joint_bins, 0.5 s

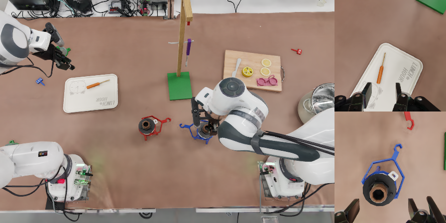R joints 25 -21 40 -151 17 135 -42, 182 -154 186, 2 1 -100, 100 7 2, 78. L joints 7 -22 -5 -145 -27 128 74, 441 481 267, 14 -33 -94, -83 -55 7, 40. Camera -92 24 1045, 36 1 -93, 0 -100 -1

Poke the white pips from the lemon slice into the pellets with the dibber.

120 152 109 139 130 135 90 235 118 155 149 119 82 152 198 121
